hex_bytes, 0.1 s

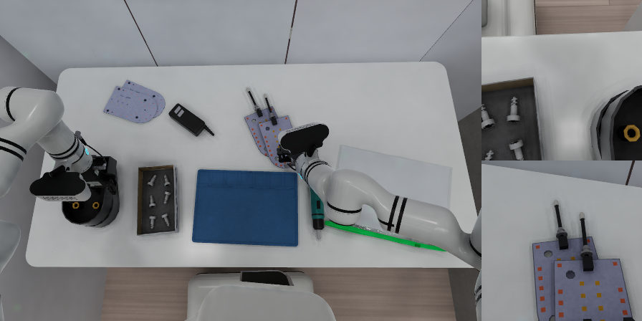R 103 792 273, -17 81 57, 96 0 29, 31. L -366 762 154, -1 98 -21, -100 -1 0, 32. Camera 852, -3 96 29, 100 3 0

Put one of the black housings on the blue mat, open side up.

80080080080080080084C8037FD8248008008007B6
